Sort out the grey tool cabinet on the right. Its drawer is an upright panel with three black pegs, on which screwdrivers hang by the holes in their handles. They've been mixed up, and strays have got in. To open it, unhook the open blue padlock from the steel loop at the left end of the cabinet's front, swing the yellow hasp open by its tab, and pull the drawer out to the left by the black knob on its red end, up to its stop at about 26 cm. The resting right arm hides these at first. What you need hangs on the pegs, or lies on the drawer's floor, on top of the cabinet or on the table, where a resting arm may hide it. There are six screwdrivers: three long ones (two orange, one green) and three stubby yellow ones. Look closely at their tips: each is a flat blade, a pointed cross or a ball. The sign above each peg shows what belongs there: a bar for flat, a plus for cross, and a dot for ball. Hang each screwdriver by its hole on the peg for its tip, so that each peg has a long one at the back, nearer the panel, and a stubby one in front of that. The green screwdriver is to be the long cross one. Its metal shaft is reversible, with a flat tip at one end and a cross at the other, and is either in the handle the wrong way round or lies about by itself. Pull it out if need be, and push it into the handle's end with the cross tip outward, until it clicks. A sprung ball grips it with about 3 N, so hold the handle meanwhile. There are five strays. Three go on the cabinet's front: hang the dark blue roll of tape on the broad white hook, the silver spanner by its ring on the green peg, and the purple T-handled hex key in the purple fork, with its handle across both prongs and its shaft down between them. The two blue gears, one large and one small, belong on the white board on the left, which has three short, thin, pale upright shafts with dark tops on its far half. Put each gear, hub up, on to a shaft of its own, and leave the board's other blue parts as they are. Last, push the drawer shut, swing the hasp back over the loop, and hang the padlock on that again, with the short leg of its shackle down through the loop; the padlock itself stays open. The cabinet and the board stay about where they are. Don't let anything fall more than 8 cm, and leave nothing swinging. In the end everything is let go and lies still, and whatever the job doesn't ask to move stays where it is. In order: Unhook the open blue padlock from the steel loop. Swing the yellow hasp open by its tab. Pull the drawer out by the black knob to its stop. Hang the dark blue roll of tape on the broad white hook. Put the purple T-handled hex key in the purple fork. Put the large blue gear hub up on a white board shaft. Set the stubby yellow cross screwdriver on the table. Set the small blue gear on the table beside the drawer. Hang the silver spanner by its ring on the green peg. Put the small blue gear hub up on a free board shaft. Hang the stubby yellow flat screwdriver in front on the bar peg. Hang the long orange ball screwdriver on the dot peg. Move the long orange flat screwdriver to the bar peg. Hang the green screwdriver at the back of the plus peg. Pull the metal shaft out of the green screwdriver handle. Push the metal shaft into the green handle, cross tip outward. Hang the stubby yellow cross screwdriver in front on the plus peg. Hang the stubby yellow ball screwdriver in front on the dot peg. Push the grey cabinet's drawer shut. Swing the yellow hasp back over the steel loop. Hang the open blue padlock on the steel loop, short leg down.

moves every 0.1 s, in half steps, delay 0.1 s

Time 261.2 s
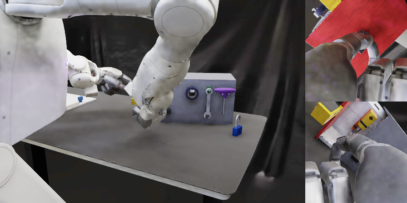C517 R496574489468499595499400499000e516494387 L480572528577561484515507599000e361516515

L528500496e534490500
L524498496
L524498498
L526498496
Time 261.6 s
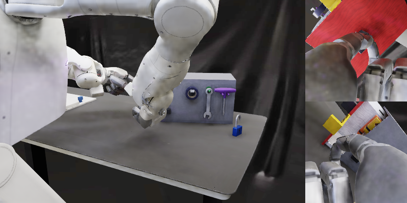C517 R496574489468499595499400499000e516494387 L486572527577561484515507599000e367515514

L528498496
L528500496
L520500495
L520500495
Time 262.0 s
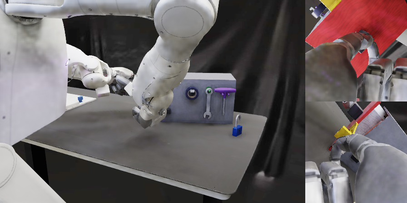C517 R496574489468499595499400499000e516494387 L491572527577561484515507599000e371516513

L524500496e528490494
L522498495e526488496
L520498497
L520498495
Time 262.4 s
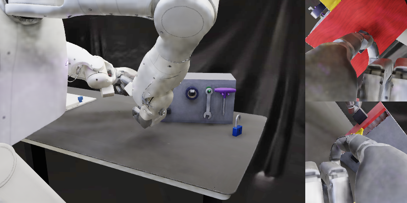C517 R496574489468499595499400499000e516494387 L496572527577561484515507599000e376515511

L516498495
L512500497
L508500497
L504500496
